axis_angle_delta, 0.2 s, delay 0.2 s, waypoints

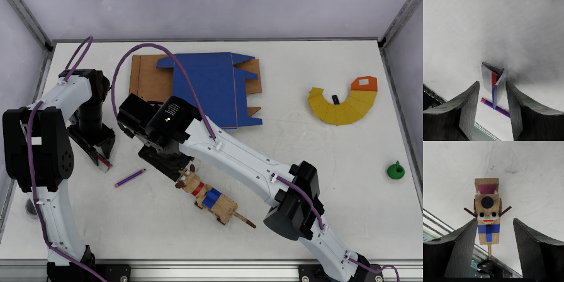R 245 76 152, 16 13 -98, 83 -56 6, 48. L 321 326 20, -31 25 -92, 70 -59 -40, 35. Camera -25 -3 869, 42 1 -91, 0 -100 -1

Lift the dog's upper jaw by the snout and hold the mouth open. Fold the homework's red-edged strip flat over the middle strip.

right position: 0.0 1.7 -0.8; rotation: 0.98 0.14 -0.11 5.4; gripper: 4.8
left position: 0.6 -0.5 -0.7; rotation: -0.36 -0.58 0.73 0.9; gripper: 1.8
